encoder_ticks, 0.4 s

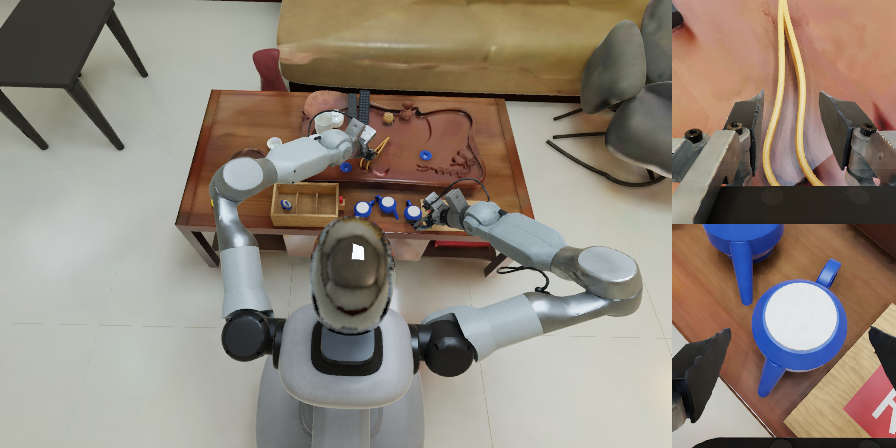R joints -97 -26 43 111 88 -14 -13, 494 -238 40, 46 46 -76, 71 -70 1, 84. L joints 133 77 -87 -67 -121 25 -6, 724 -83 90, 53 -44 -73, -64 -77 -1, 35. Camera -157 22 1176, 47 1 -88, 4 -100 1
942,1747,2538,3315,3049,1888,1901,84,3563,2928,1060,1283,670,2332,1977,35

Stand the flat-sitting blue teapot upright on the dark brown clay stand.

907,1730,2556,3306,3059,1905,1912,85,3561,2926,1059,1280,668,2333,1975,36
